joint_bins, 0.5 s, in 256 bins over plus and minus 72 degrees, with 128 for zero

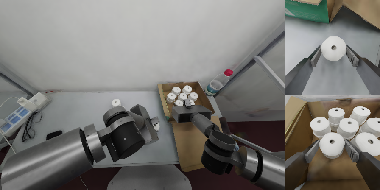R joints -80 105 -146 54 -51 -52 -99, 527 -156 65, 75 5 -66, 5 -100 -1, 47. L joints -113 -111 152 -51 -18 51 13, 411 -4 60, 15 -48 -87, -95 -32 1, 48. Camera 260 78 584, 54 -5 -84, -4 -100 4

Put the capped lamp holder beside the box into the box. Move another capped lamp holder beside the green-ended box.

129 129 128 125 125 128 130 203 128 127 128 129 129 129 127 193
